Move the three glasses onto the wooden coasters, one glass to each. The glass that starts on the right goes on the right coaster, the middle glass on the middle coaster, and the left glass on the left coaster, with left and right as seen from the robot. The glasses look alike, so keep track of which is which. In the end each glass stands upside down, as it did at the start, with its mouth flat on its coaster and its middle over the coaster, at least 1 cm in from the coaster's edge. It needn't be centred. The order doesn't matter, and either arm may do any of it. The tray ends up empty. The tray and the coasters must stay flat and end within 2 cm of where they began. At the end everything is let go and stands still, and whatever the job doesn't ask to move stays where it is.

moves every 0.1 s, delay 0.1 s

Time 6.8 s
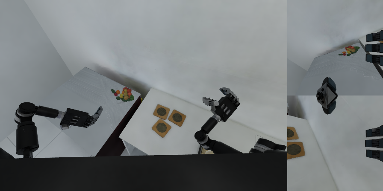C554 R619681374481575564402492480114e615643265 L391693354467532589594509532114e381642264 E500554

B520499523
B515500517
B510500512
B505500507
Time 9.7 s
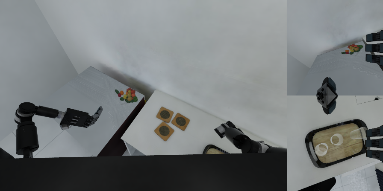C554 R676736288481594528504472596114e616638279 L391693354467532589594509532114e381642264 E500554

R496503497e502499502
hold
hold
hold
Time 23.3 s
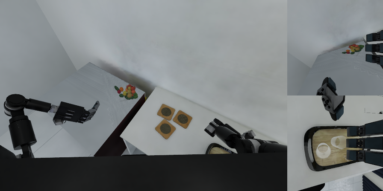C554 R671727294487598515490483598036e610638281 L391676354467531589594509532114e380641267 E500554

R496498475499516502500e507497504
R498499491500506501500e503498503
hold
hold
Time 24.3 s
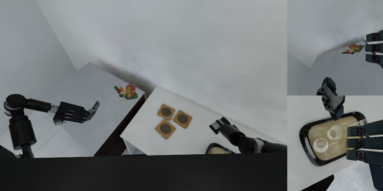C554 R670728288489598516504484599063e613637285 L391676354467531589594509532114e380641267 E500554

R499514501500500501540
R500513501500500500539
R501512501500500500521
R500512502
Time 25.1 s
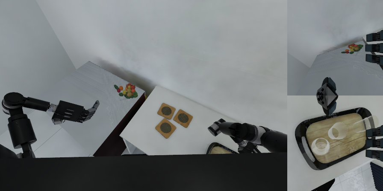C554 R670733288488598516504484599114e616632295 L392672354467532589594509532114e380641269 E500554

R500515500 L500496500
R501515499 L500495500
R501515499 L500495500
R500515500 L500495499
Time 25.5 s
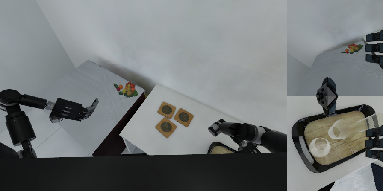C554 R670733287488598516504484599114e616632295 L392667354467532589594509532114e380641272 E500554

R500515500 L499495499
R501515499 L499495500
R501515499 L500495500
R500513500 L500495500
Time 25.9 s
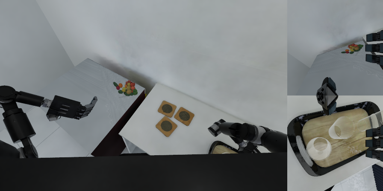C554 R670733287488598516504484599114e616632295 L392661354467532589594509532114e379639275 E500554

R500512500 L500495499
R501511500 L499495499
R501510500 L500495500
R500507500 L500495500
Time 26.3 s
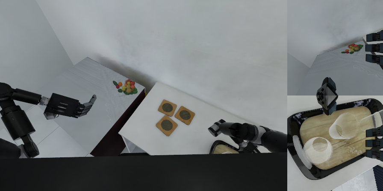C554 R670733287488598516504484599114e616632295 L392656354467532589594509532114e379639278 E500554

R500507499 L500495500
R500507500 L500496499
R500507500 L500497500
R500506501 L500497500
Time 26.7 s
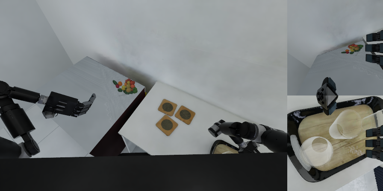C554 R670734287488598516504484599114e616631296 L392653354467532589594509532114e379638280 E500554

R500506501
R500505500
R500504500 L499498500
R500505500 L500498500
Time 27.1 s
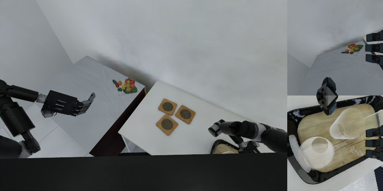C554 R670734287488598516504484599114e616631297 L391652354467532589594509532114e379638281 E500554

R500504500 L500498499
R500504500
R501503500
R500503500
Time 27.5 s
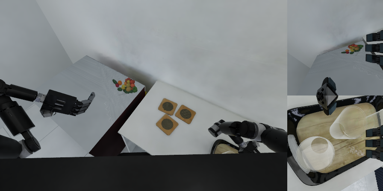C554 R671734287488598516504484599114e616631297 L391650354467532589594509532114e379637282 E500554

R500503501
R500503501
R500502500
R500503500
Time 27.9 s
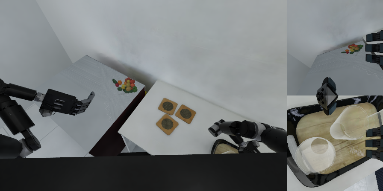C554 R671734287488598516504484599114e616631297 L391649354467532589594509532114e379637283 E500554

R500503500
R500503500
R500503500
R500503500
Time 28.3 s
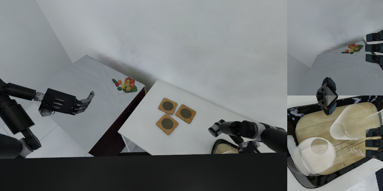C554 R671734287488598517504484599114e616631297 L391648354467532589594509532114e379637284 E500554

R500503500
R500502500
hold
hold
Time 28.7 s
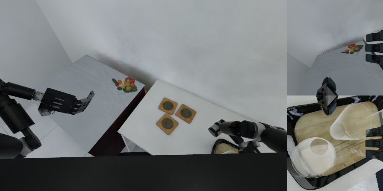C554 R671734287488598517504484599114e616631297 L391647354467532589594509532114e379636284 E500554

hold
R503500496500500500471
R507500491500500500471
R505500494500500500460
R502499497500500500460
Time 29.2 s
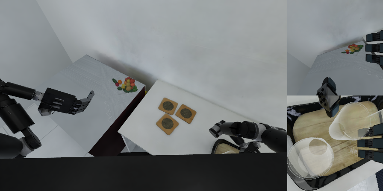C554 R673734284488598516504484599044e617631297 L391647354467532589594509532114e379637284 E500554

R500500499500500500494
R500500500500500500489
hold
hold
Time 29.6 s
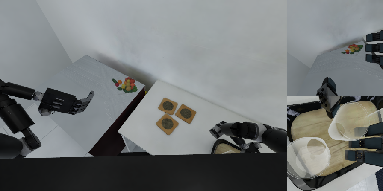C554 R672735285488598517504484599035e617631296 L391647354467532589594509532114e379636284 E500554

hold
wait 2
R500496500
R500493500
R500489500
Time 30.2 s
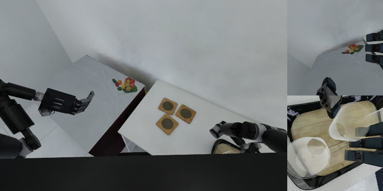C554 R672735285488598516504484599034e617631296 L391648354467531589594509532114e379636283 E500554

R500486500
R500485500
R500486500
R500485500 L500503500
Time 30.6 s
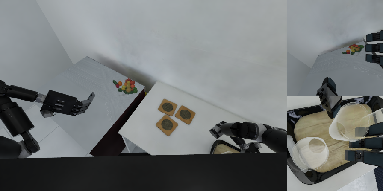C554 R672734285488598516504484599034e617631296 L391653354467531589594509532114e379638280 E500554

R500485500 L500504500
R500485500 L500505500
R500485500 L500506500
R500485500 L500505500
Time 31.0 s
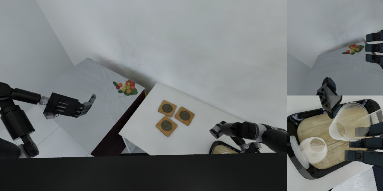C554 R673734285488598516504484599034e617631296 L391658354467531589594509532114e379639277 E500554

R500485500 L500505500
R500485500 L499506500
R500485500 L499506499
R500485500 L500506499
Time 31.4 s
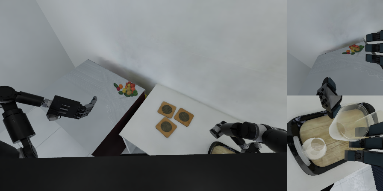C554 R673734285488598516504484599034e617631296 L391664355467531589594509532114e379640273 E500554

R500485500 L500506500
R500484500 L500506500
R500485500 L500506499
R500488500 L500506499
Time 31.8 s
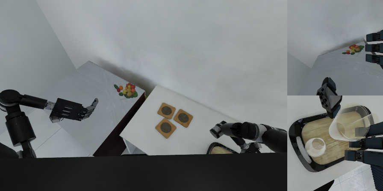C554 R673734285488598516504484599034e617632296 L391670355467531589594509532114e379641271 E500554

R500490500 L500506500
R500495500 L500506500
L499505499
L500505500
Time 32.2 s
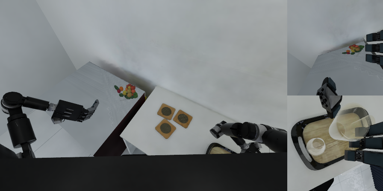C554 R673734285488598517504484599034e617631296 L391673354467531589594509532114e379641269 E500554

L500504500
L500503500
hold
hold
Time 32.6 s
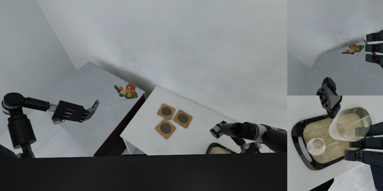C554 R673734285488598517504484599034e617632296 L391674355467531589594509532114e380641269 E500554

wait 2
R503500506500497500500e498500499
R508502522501487499500e493503496
R513504545503475498500e486507491
R508505570503464499500e480510486
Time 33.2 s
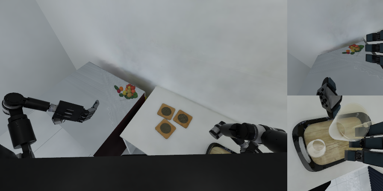C554 R676735294486598515485483597034e614633293 L391674355467531589594509532114e380641269 E500554

R491504591503454499500e476511482
R462504607503446500500e474512475
R427503612501440501500e472511473
R390502605499437501500e471509473
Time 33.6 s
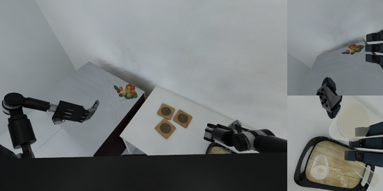C554 R661737337478597503422480559034e604638285 L391674355467531589594509532114e379641268 E500554

R358499587499436500500e471507473
R409499543499464500500e482503484
R401496526499466499500e484502484
R360490523499452498500e482503477
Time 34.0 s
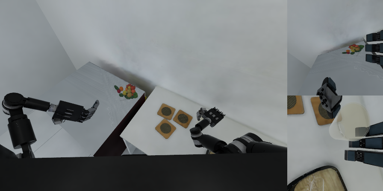C554 R616737360483597485402482496034e595640275 L391674354467531589594509532114e380641269 E500554

R399493511500467500500e487501483
R412491498500473499500e489500487
R393488489500466497500e487500484
R394486485501468499500e487500484
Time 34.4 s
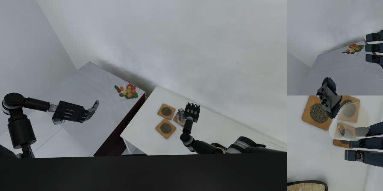C554 R565733361493597479418482446034e591641269 L391674354467531589594509532114e379641268 E500554

R439491487501482499500e493499492
R478496494501494499500e497500497
R496499499
hold
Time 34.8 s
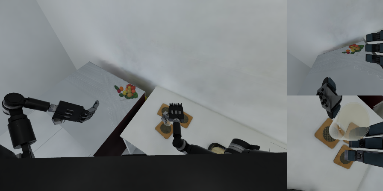C554 R551731358498598479427484434034e588641265 L391674354467531589594509532114e380641268 E500554

hold
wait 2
R501506500
R501512500
R500512500
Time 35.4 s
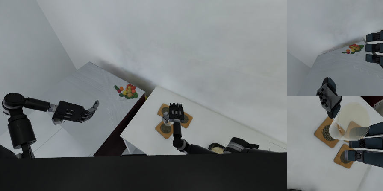C554 R552734358497598479427484434034e584639269 L391674354467531589594509532114e380641268 E500554

R498512500
R499513501
R498512501
R498510502e498510502
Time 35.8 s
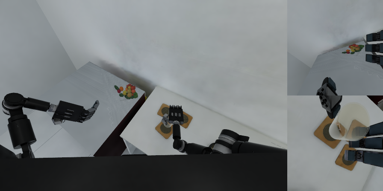C554 R552739358498598479427485434034e579638273 L391674354467532589594509532114e380642269 E500554

R499514500e504516498
R499515499
R501516500 L500498500
R500515500 L500496500
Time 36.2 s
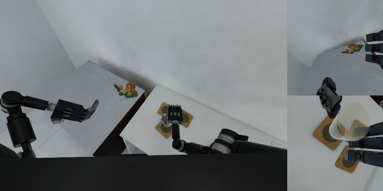C554 R550738358498598479427484433034e578636273 L392669354467532589594509532114e380641270 E500554

R500515499 L500496500
R500514500 L500495500
R500513500 L500495500
R500512500 L500495500
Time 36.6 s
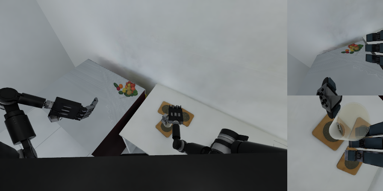C554 R551738358498598479427484434034e577636274 L392664354467532589594509532114e380640273 E500554

R500511500 L500495499
R500509500 L499495499
R499508499e486498509 L500495500
R498506501 L500495500
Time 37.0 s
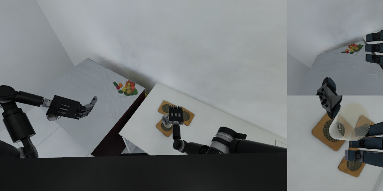C554 R552739357498598479427484434034e575635275 L392661354467532589594509532114e379640275 E500554

R499507501 L500497500
R500507500 L500498500
R500506500 L500497500
R500504500 L500497500
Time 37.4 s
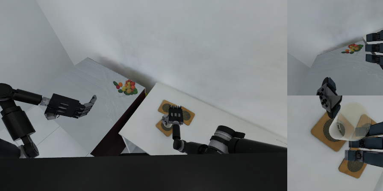C554 R552739357498598479427484434034e574634276 L392658354467532589594509532114e379639277 E500554

R500504500 L500498500
R499504500 L500498500
R500505500
R500504500
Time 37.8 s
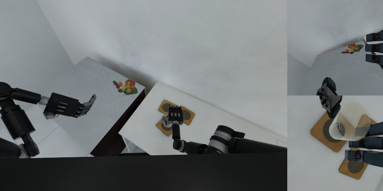C554 R551739358498598479427484434034e574634276 L392656354467532589594509532114e379639278 E500554

R500504500
R500503500
R499503500
R500503500
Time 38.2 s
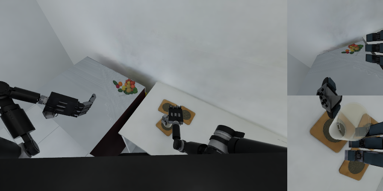C554 R551739358498598479427484433034e574634276 L392655354467532589594509532114e379638279 E500554

R500503500
R500503500
R500503500
R500503500
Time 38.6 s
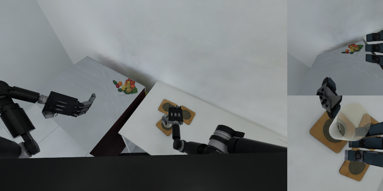C554 R551739358498598479427484433034e573634276 L392654354467532589594509532114e379638280 E500554

R500504500
R500503500
R500503500
R500502500
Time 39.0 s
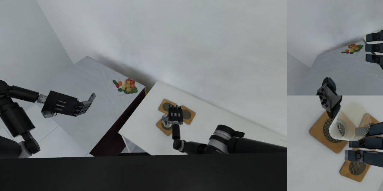C554 R551739357498598479427484433034e573634277 L392653354467532589594509532114e379638281 E500554

hold
hold
hold
hold
R500501500500500500540
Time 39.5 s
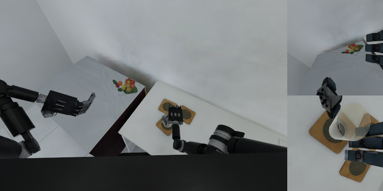C554 R551739358498598480427484433034e573634277 L392652354467532589594509532114e379638281 E500554

R500500500500500500540
R500500500500500500521
R500501500500500500508
hold
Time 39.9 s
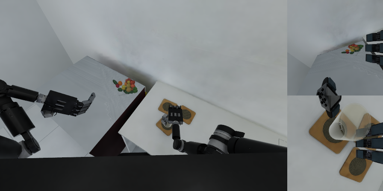C554 R551739358498598480427484433082e573634277 L392652354467532589594509532114e379638281 E500554

hold
hold
hold
hold
R499495498500500500535
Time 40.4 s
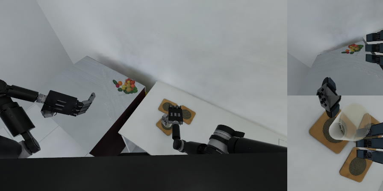C554 R551739358498598480427484433080e573633277 L392652354467532589594509532114e379637281 E500554

R499489495500500500535
R500486495500500500511
R499486496
R499485497 L500502499
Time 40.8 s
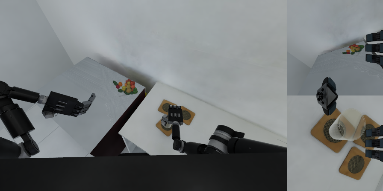C554 R551739357498598480427485433114e576636274 L391655355467531589594509532114e379639279 E500554

R499485497e545526462 L500504499e500502499
R500485498e550534456 L500505500e500508503
R501487492e539525463 L500506501
R503486497 L500504500
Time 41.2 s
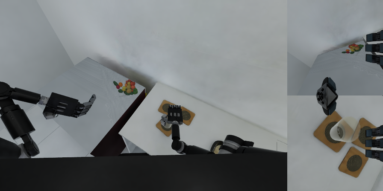C554 R550733355498598480427484433114e585640266 L391656354467531589594509532114e379639278 E500554

R502488499
R500487499
R501487500
R501487500
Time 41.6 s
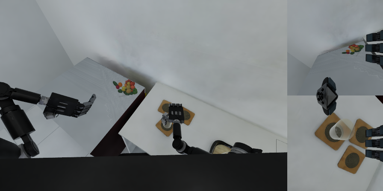C554 R550726355498598479427485433114e590642260 L391656354467531589594509532114e379639278 E500554

R501487499
R500487499
R500490499
R500493500
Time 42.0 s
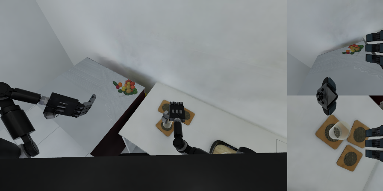C554 R550722355498598479427484433114e592642257 L391656354467531589594509532114e379639278 E500554

R500497500
hold
hold
hold
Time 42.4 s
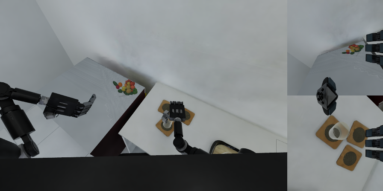C554 R550721355498598479427484433114e595642255 L391656354467531589594509532114e379639278 E500554

R511504494500502501500e507502495
R542513477500508502500e525504483
R581523453500515502500e548503468
R612526429500519502500e568498455
R629519411500521501500e581487449
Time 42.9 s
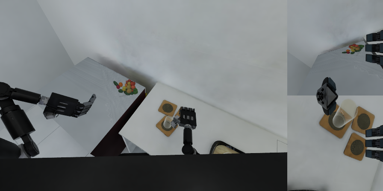C554 R580728338489598481416481448114e611640245 L391656354467531589594509532114e379639278 E500554

R634507401499521499500e585474450
R628494399498518498500e582463456
R612484408498515497500e572458466
R587481427498511496500e554462478
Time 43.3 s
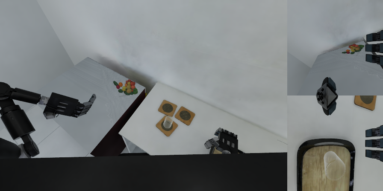C554 R633726299486598484405482474114e641630229 L391656354467531589594509532114e379639278 E500554

R552486455498506496500e532475489
R520494483e512490496
R504498498
hold
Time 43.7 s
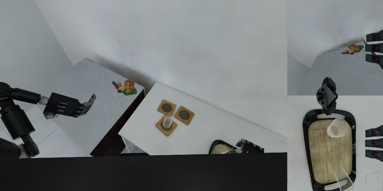C554 R647722289489598483404485478114e652622225 L391656354467531589594509532114e379639278 E500554

hold
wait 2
R500506501
R500512501
R499515501
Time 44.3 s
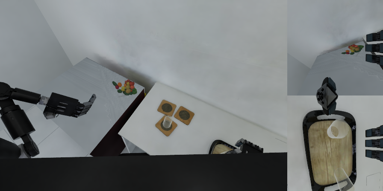C554 R646724289489598484404485478114e651623225 L391656354467531589594509532114e379639278 E500554

R498514500
R498514500
R498514501
R498513501
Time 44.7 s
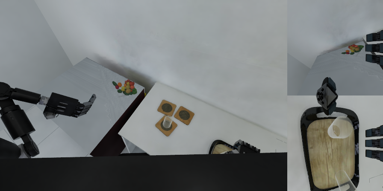C554 R646730289489598484404485478114e647627226 L391656354467531589594509532114e379639278 E500554

R498512501
R498509501
R498508501
R499508501
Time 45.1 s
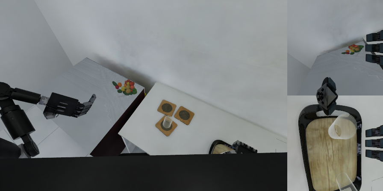C554 R646734289489598484403485478114e644629227 L391656354467531589594509532114e379639278 E500554

R499508501
R499508500
R498507500
R498506501
